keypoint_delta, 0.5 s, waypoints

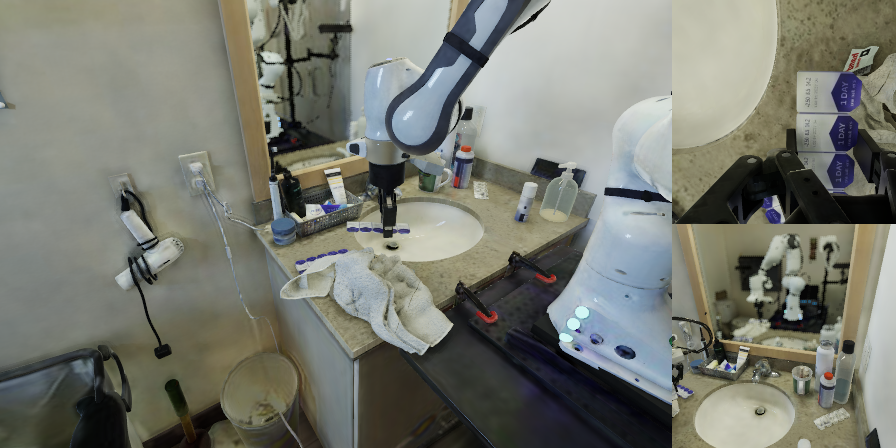R 107 401 638, 5 100 1, -3 1 -100, 46. Camera 523, -1 52 85, 100 3 0

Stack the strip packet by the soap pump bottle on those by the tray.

R398513500495499477522498532
